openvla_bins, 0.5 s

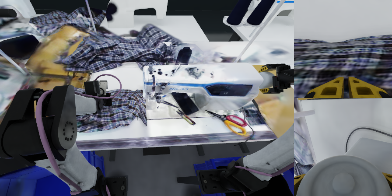R 573 -86 592, -16 3 99, 3 100 -3, 80. L -238 -5 696, -5 -18 98, 100 -2 5, 5. Camera 596, 3 -57 -82

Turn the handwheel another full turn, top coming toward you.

128 126 121 204 125 130 178 128 128 128 128 128 128 13
